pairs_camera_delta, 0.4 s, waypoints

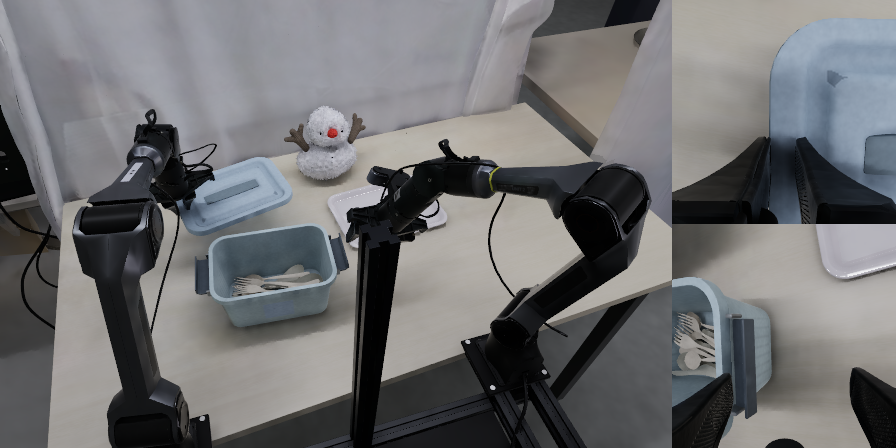R 66 27 924, -44 47 77, 89 13 43, 76. L -334 -38 1011, -10 49 87, 87 -38 32, 17. Camera 838, 0 -69 -72

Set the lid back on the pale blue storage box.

R: position x=+0 y=+0 z=+0 grip=+1 | L: position x=+48 y=+34 z=-106 rotation rx=+2.5 ry=+5.0 rz=+4.6 grip=-17
